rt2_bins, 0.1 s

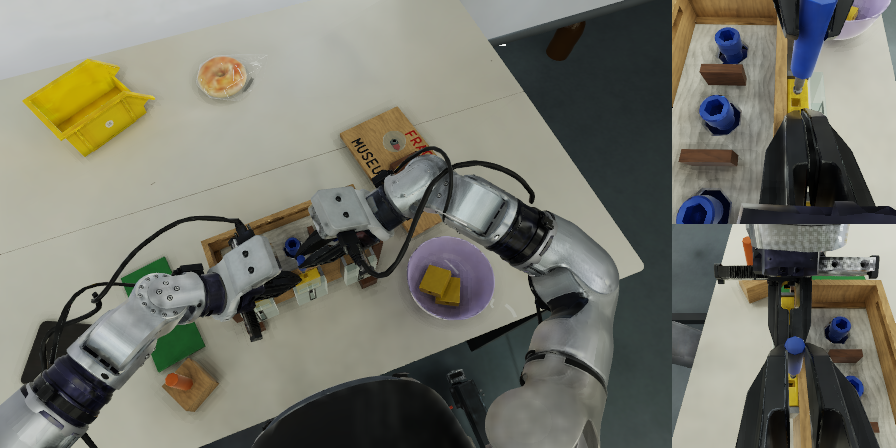R 271 -20 183, -4 86 -51, 100 6 2, 9. L 269 3 127, 4 -82 -57, -100 -5 0, 0. Camera 82 8 688, 40 -14 -91, -34 -94 0

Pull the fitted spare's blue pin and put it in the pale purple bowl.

0 128 128 128 128 128 128 255 128 128 128 128 128 128 255
